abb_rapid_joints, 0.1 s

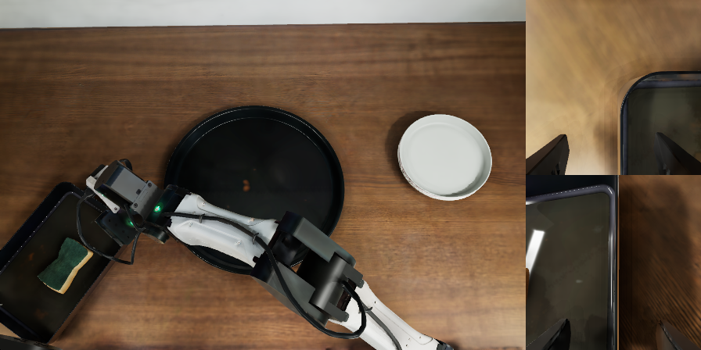R joints 60 142 110 -19 -7 10, 295 303 28, 20 61 -77, 81 -54 -21, 53. L joints 75 89 44 -31 16 16, 120 515 41, 33 15 -93, 82 -53 21, 55. Camera 24 27 901, 37 -1 -93, -2 -100 1
T_ROB_R: MoveAbsJ [59.5,142.4,110.0,-18.5,-7.4,10.1], vmax, fine, tool0;
T_ROB_R: g_MoveTo 53.2;
T_ROB_L: MoveAbsJ [75.3,89.3,43.9,-30.8,16.2,15.8], vmax, fine, tool0;
T_ROB_L: g_MoveTo 55.0;

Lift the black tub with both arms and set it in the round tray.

T_ROB_R: MoveAbsJ [59.6,142.5,110.1,-18.7,-7.1,10.0], vmax, fine, tool0;
T_ROB_R: g_MoveTo 53.8;
T_ROB_L: MoveAbsJ [74.5,90.3,42.5,-30.9,15.7,15.5], vmax, fine, tool0;
T_ROB_L: g_MoveTo 53.9;
